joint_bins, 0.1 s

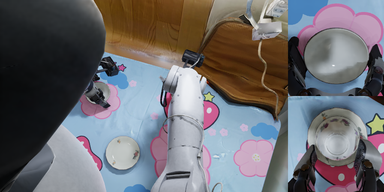R joints -35 -96 37 -46 -57 19 59, 544 45 52, 39 16 -91, 38 -92 0, 65. L joints 65 -30 -30 -110 27 32 -41, 324 265 17, 33 -7 -94, -21 -98 0, 102. Camera 116 -173 950, 30 31 -90, 71 -70 0

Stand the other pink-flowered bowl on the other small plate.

128 128 128 129 128 128 128 138 128 128 128 128 128 128 128 200
